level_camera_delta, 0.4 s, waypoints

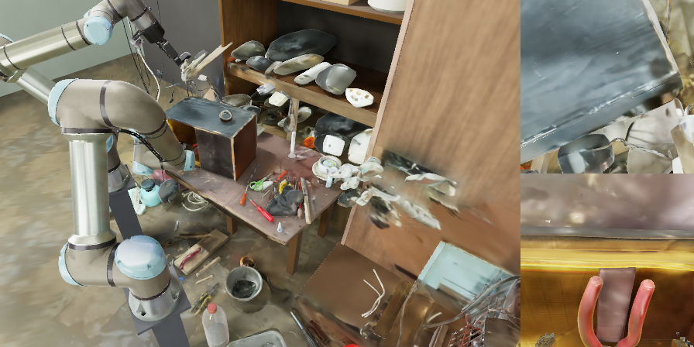R -328 865 1175, 31 71 63, -90 0 44, 65. L -330 510 1274, 42 87 26, -54 1 84, 88. Camera 947, 1 65 76, 100 -1 0

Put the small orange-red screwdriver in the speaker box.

R516435421493478503467
